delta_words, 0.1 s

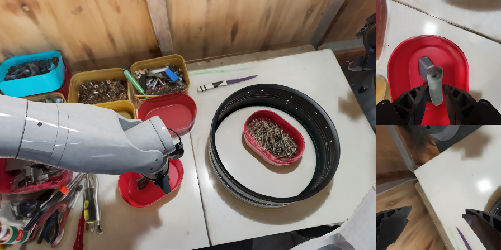R 457 526 473, 7 91 42, -33 42 -85, 79. L -83 685 162, 1 100 1, 49 0 -87, 19. Camera 775, 0 91 42, 100 0 0

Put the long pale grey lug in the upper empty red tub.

R right 0 close 1 L right 1 down 44 near 3 tipnear 1 close 19
